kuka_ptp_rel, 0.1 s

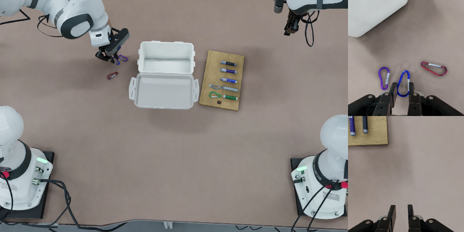R joints -27 14 36 -124 -10 134 -64, 547 -444 159, 0 0 -100, 98 -17 0, 23. L joints 21 37 -47 -126 36 147 74, 477 262 34, -5 -11 -99, -82 57 -2, 23. Camera -271 -11 1123, 41 1 -91, 3 -100 1

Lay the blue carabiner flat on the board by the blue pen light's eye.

R: GRIP(23.2)
L: PTP_REL {A1 -0.44, A2 -1.39, A3 -1.90, A4 1.13, A5 -2.06, A6 -1.98, A7 -2.02}
L: GRIP(0.0)
